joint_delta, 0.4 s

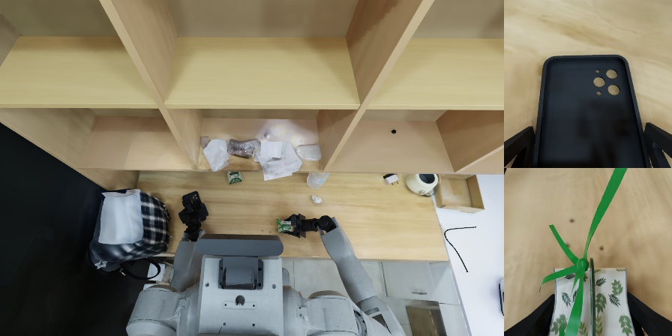R joints 20 -40 9 108 -1 -3 66, 342 -175 28, 4 82 -57, 100 -5 0, 56. L joints -27 11 -2 -117 30 32 -33, 432 300 20, 74 26 -62, 36 -93 3, 88. Camera 76 -32 1280, 42 3 -91, 3 -100 -1

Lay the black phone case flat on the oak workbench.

R500501500500500500500477 L507500488503487509485474
